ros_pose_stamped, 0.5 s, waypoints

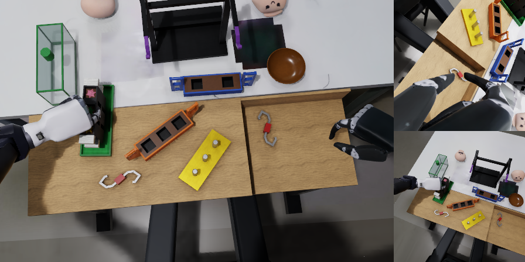R 368 -277 231, 1 61 -80, 76 51 40, 13, tips -3 99 166, -4 132 183, -15 93 120, -33 96 122, -55 97 120. L 508 269 107, 61 -9 -79, 1 -99 12, 35, tips -1 107 159, -1 165 168, 8 104 106, 27 105 107, 46 109 109. Camera 223 20 1014, 23 -2 -97, -7 -100 0
right_pose: {position: {x: 0.3677, y: -0.2771, z: 0.2313}, orientation: {x: -0.399, y: -0.859, z: -0.293, w: 0.129}}
right_gripper: {position: 0.0131}
right_thumb: {thumb_x: -0.0035, thumb_y: 0.0992, thumb_z: 0.1663}
right_index: {index_x: -0.0036, index_y: 0.1323, index_z: 0.1826}
right_middle: {middle_x: -0.0155, middle_y: 0.0929, middle_z: 0.1198}
right_ring: {ring_x: -0.0333, ring_y: 0.0956, ring_z: 0.1222}
right_little: {little_x: -0.0547, little_y: 0.0966, little_z: 0.1195}
left_pose: {position: {x: 0.5079, y: 0.2694, z: 0.1074}, orientation: {x: 0.945, y: 0.024, z: 0.320, w: 0.057}}
left_gripper: {position: 0.0349}
left_thumb: {thumb_x: -0.0008, thumb_y: 0.1072, thumb_z: 0.1593}
left_index: {index_x: -0.0005, index_y: 0.1650, index_z: 0.1676}
left_middle: {middle_x: 0.0084, middle_y: 0.1036, middle_z: 0.1061}
left_ring: {ring_x: 0.0271, ring_y: 0.1048, ring_z: 0.1068}
left_little: {little_x: 0.0457, little_y: 0.1091, little_z: 0.1094}

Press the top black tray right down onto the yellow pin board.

right_pose: {position: {x: 0.3678, y: -0.2770, z: 0.2313}, orientation: {x: -0.399, y: -0.859, z: -0.293, w: 0.129}}
right_gripper: {position: 0.0180}
right_thumb: {thumb_x: -0.0035, thumb_y: 0.1001, thumb_z: 0.1659}
right_index: {index_x: -0.0036, index_y: 0.1321, index_z: 0.1825}
right_middle: {middle_x: -0.0155, middle_y: 0.0930, middle_z: 0.1198}
left_pose: {position: {x: 0.4990, y: 0.2497, z: 0.1404}, orientation: {x: 0.946, y: 0.007, z: 0.317, w: 0.064}}
left_gripper: {position: 0.0000}
left_thumb: {thumb_x: -0.0009, thumb_y: 0.1067, thumb_z: 0.1594}
